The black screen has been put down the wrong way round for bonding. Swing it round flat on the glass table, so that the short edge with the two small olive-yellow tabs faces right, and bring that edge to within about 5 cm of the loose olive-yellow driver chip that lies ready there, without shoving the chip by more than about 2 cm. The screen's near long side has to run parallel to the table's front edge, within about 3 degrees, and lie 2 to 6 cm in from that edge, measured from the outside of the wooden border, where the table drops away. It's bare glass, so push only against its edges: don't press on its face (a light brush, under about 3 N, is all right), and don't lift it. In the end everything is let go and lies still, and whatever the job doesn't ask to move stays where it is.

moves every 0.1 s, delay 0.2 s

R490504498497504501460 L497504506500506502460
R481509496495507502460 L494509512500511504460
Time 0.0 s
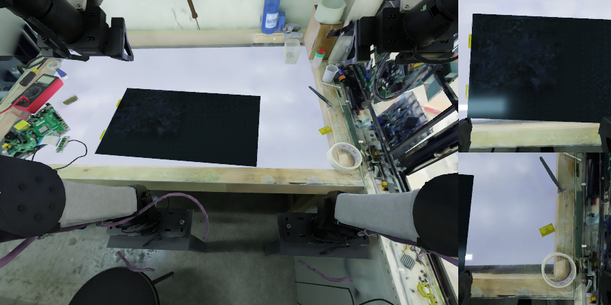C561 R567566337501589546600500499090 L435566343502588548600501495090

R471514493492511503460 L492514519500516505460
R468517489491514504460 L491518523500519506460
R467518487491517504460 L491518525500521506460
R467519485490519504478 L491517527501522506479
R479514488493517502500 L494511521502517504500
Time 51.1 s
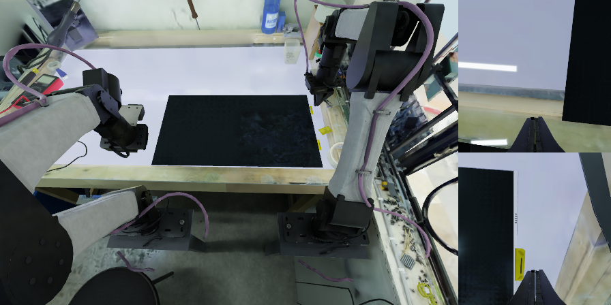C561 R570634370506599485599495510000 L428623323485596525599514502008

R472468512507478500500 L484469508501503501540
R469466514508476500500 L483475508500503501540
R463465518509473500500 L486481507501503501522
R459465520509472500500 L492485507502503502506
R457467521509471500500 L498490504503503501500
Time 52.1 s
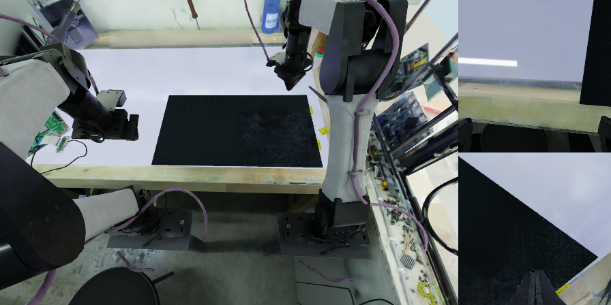C561 R546625381510599502576491565000 L421612324487597521599513501089

R457503515504471500500 L497490506504501503500
R457503517504471500500 L497490506504501503500
R458503518505471500500 L497490506504501503500
R460502518506473501500 L497490506504500503500
R470500512505479501500 L497490506504500503500
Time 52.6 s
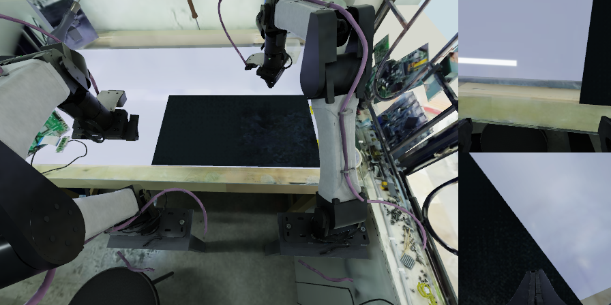C561 R531627387509599508549489586000 L421612324488597521599513501089

R474499510504481501500 L496490506504500503500
R476497511504482502500 L496490506504500503500
R475498510504482502500 L496490506504500503500
R477498507504485502500 L497490506504501503500
R478497505503486502500 L497490506504501503500
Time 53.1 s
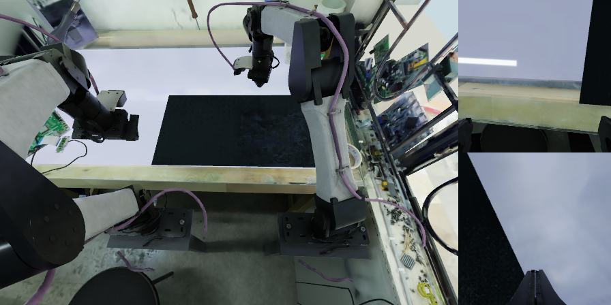C561 R523630392507599513526485595000 L421612324488597521599513501089

R479497505503487502500 L497490506504500503500
R479498505503487502500 L497490506504500503500
R479498505503487503500 L496490506504500503500
R478496505503487503500 L496490506504500503500
R480495504502489503500 L496490506504500503500
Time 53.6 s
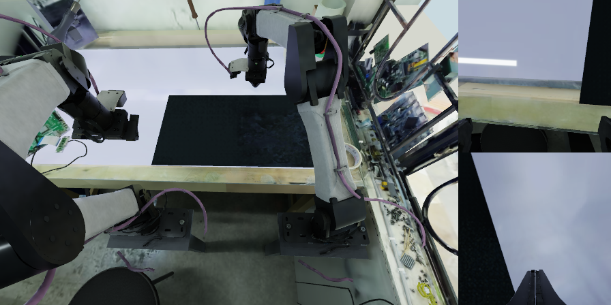C561 R519632393506598516512483598000 L421612324488597521599513501089

R482495502502491503500 L497490506504501503500
R484494501502494503500 L497490506504500503500
R485494499501496504500 L497490506504501503500
R486494498501497504500 L496490506504500503500
R486494498500497503500 L496490506504500503500
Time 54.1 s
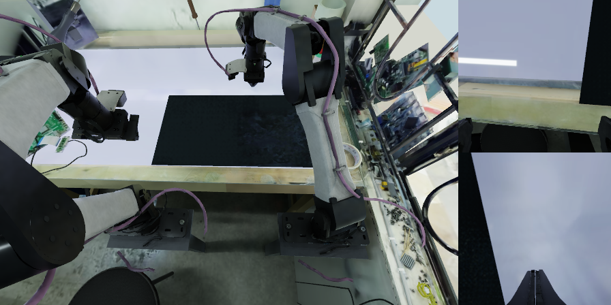C561 R517633395505598518504481598000 L421612324488597521599513501089

R487494497500497503500 L497490506504501503500
R487494498501497503500 L497490506504500503500
R487494497500497503500 L497490506504500503500
R487494497500497503500 L496490506504500503500
R487494497500498503500 L496490506504500503500
R487494497500498503500 L496490506504500503500
R487494497500498503500 L497490506504501503500
R487494497500498503500 L497490506504501503500
R487494497501498503500 L497490506504500503500
R488494498501498503500 L496490506504500503500
R492494499 L496490506504500503500
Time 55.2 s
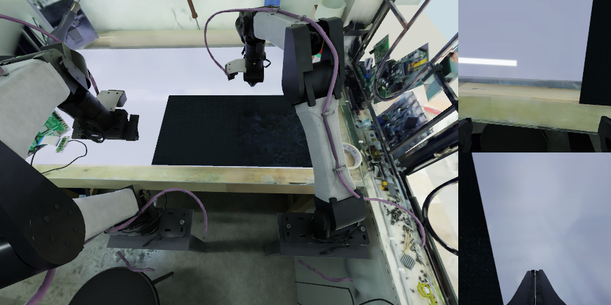C561 R516633395504598518503482598000 L421612324488597521599513501089

R496494500 L496490506504500503500
R497494501 L497490506504501503500
R497494500 L497490506504501503500
R497494501 L497491506504500503500
R497494500 L497491506504500503500
R497494500 L496491506504500503500
R497494500 L496491505504500503500
R497494500 L496491505504500503500
R497494500 L496491506504500503500
R497502498 L496491506504500503500
R498509496 L497491506504500503500
R498513494 L497491506504500503500
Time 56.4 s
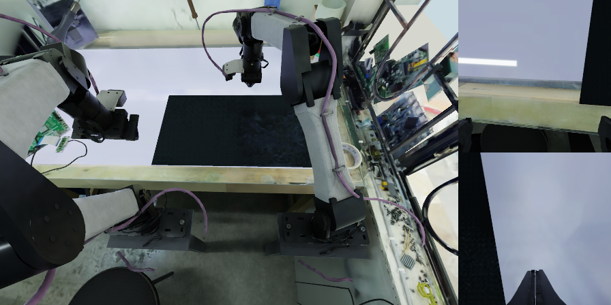C561 R514633394503598518502482598000 L421612324487597521599513501089

R496503498 L496491506504500503500
R500500500500500500500 L496491505504500503500
R500500500 L496491506504500503500
L496491506504500503500
L496491506504500503500
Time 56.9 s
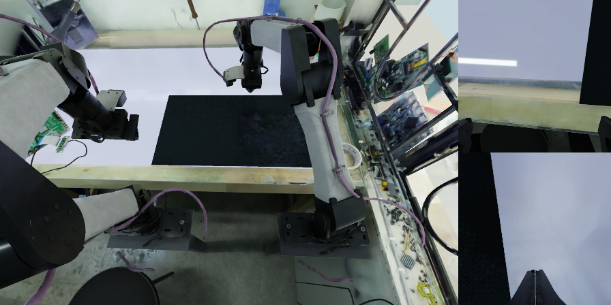C561 R515638393503599516501484599000 L421612324487597521599513501089

L496491506504500503500
L496491506504500503500
R499502498501500501500 L497491506504500503500
R498504498 L497492505504500502500
R498506496 L497494504503500502500
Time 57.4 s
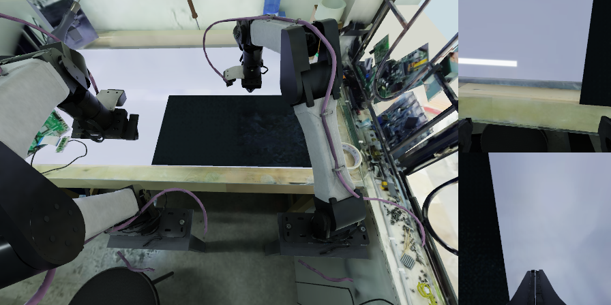C561 R515638393503599516501484599000 L421611324487597522599513501089

R498509495502500502500 L498496503
R497511494 L498496503
R496513493 L498496503
R496513494 L498496503
R496513493 L498496503
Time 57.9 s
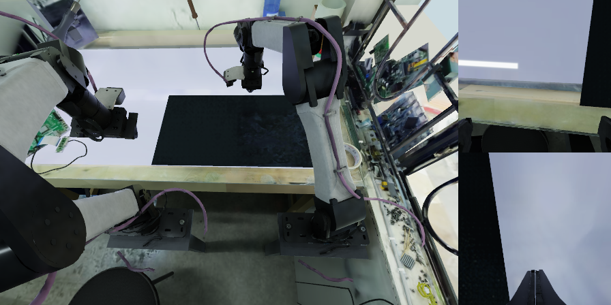C561 R515638393502598519502481598000 L421611325487596523599513501089

R496513493 L498496503
R496513493 L498496503
R497513493 L498496503
R497513492 L498496503
R497513492 L498496503
R497513492 L498497503
R497513492 L498497502
R497513492 L498497502
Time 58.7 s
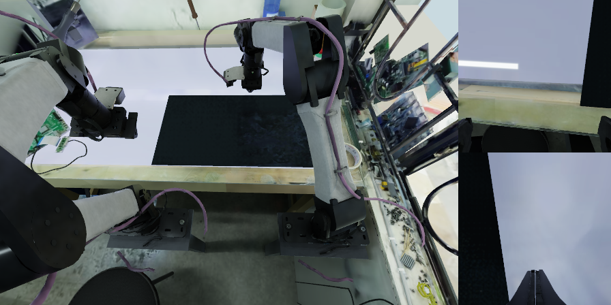C561 R515638393502598520502480598000 L421610325486596524599514501089

R497513492 L498497502
R497513492 L498497502
R497513492 L498497502
R497513492 L498498502
R497513492 L499499502
R497513492
R497513492
R497513492
R497513486
R496513481
R496514476
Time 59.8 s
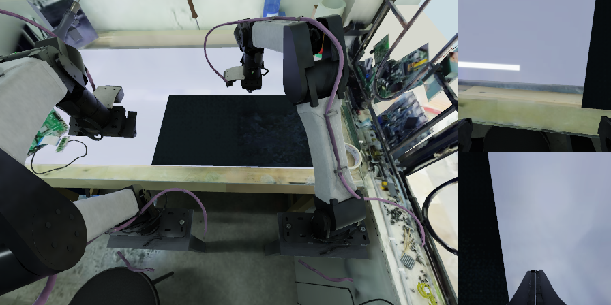C561 R515638393502598520502480598000 L420610325486596525599515501089

R496513472497500501500
R496513472495500500500
R497513473493500500500
R498513476493500500500
R499513474493500500500
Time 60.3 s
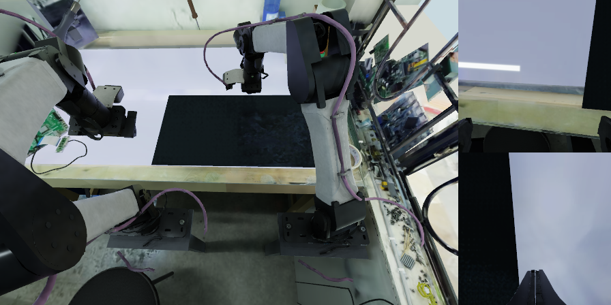C561 R514638391501597525501475597000 L420609326485596525599515501089

R499513471492500500500
R499513468492500500500
R499513468491501500500
R500513468491501500500
R500513471491501499500
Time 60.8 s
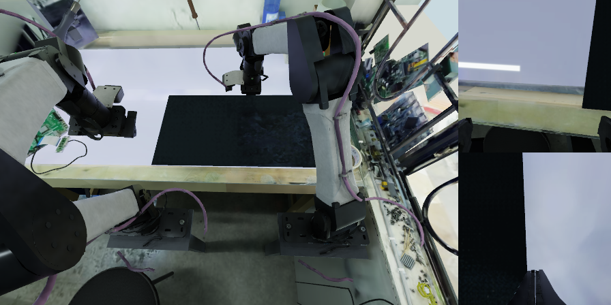C561 R514638389500596527501473596000 L420609326485596525599515501089

R501513472491501499500
R501513473491500499500
R501513473490500499500
R501513473490500499500
R501513474490500499500
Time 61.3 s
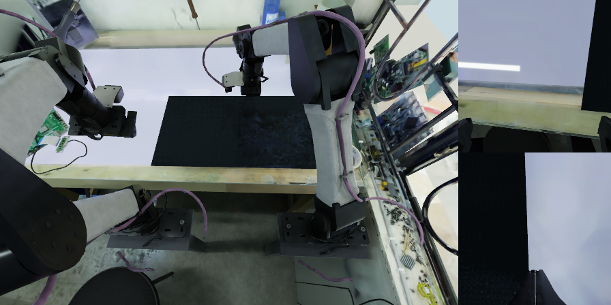C561 R513638388500596528502472596000 L420609326485596525599515501089

R501513473490500499500
R501513473490500499500
R501513473490500499500
R501513473490500499500
R501513473490500499500
R501513475490500499500
R502512479491500499500
R502512481492500499500
R502513481492500499500
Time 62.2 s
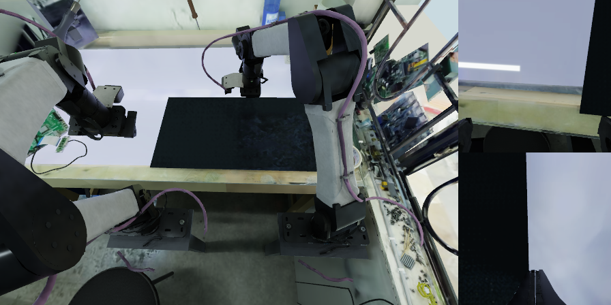C561 R513638386500596527501473596000 L420609326485596525599515501089

R502508496492500499500
R502502510492500499500
R504483513493500499500
R507464514497500500500
R511446507500503501500
R514433507503507501500
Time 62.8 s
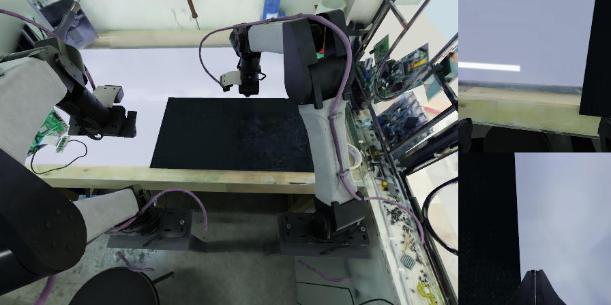C561 R512637387501598518501482598000 L420609326485596525599515501089

R523431499504512501540
R529427491505517501540
R536432486507519501540
R538440487509518501540
R537454489509516500540
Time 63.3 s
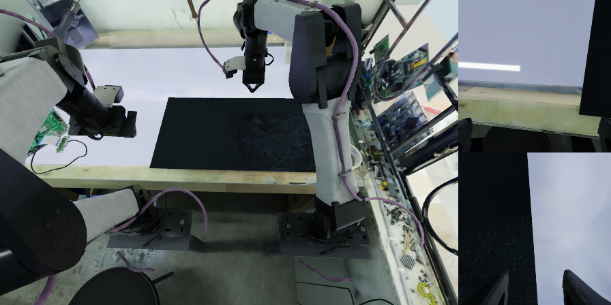C561 R517621382504599511509488599042 L420609326485596525599515501089

R530466496508513500524
R525474501509511499508
R523476503510509499500
R522475504510509500500
R520473509512508500500
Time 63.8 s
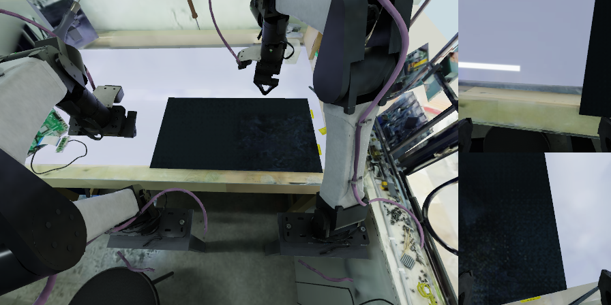C561 R526612373505599509524490597089 L420609326485596525599515501089

R518473512513507500500
R516475511512506500500
R515476512512506500500
R516476513512506500500
R516476512512506500500
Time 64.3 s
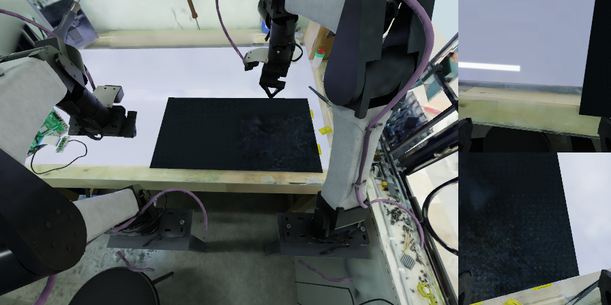C561 R531610370506600507530491595089 L420609326485596525599515501089

R514477514512504500500
R511478516512504500500
R509479517512503500500
R508479517512503500500
R508479517512503499500
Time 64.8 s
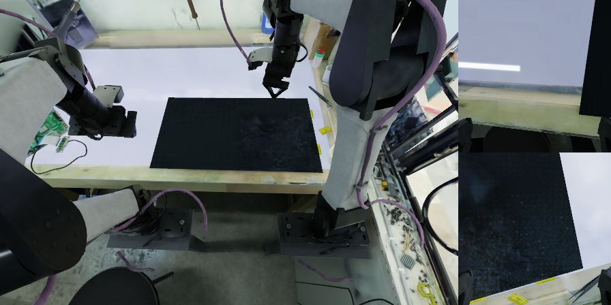C561 R533609368507600507533491594089 L420609326485596525599515501089

R508479517512503499500
R508479517512502500500
R508479517512502500500
R508479517512502500500
R508479517512502500500
R508479517512502500500
R508479517512502500500
R507481515511502500500
R504487511508501499500
R501495507504500499500
R500499504
R500500503
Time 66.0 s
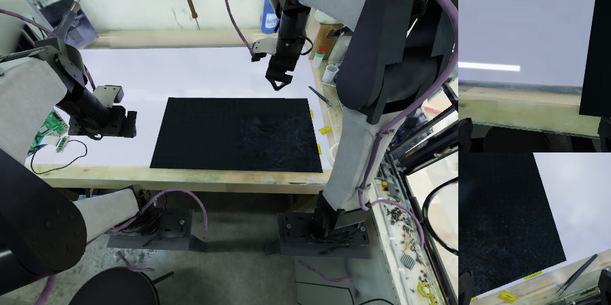C561 R535604372507598517535482592089 L420609326485596525599515501089

R500500503
R499500503
R499500503
R499500503
R499500503
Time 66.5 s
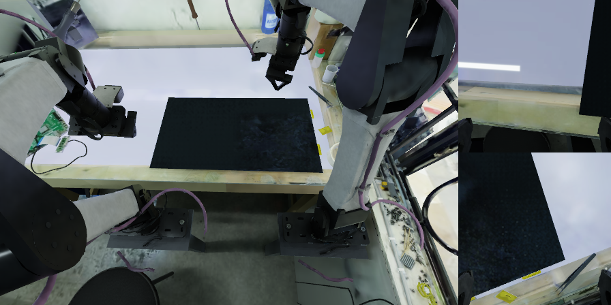C561 R535604372507598517535482592089 L420609326485596525599515501089

R499500503
R499500503
R499500502
R499500502
R499501502
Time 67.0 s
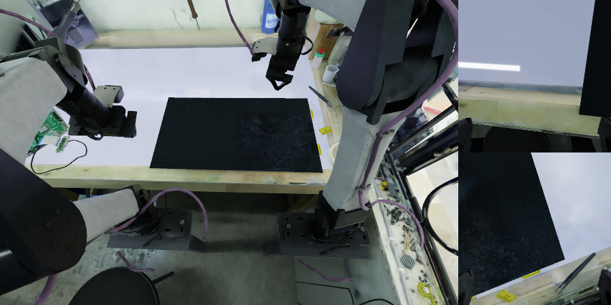C561 R535604372507598517535481592089 L420609326485596525599515501089

hold
hold
hold
hold
hold
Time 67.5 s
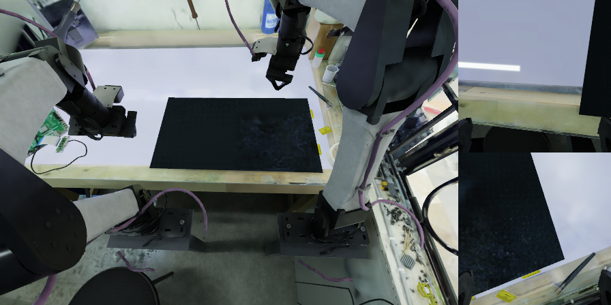C561 R535604372508598517535481592089 L420609326485596525599515501089

done
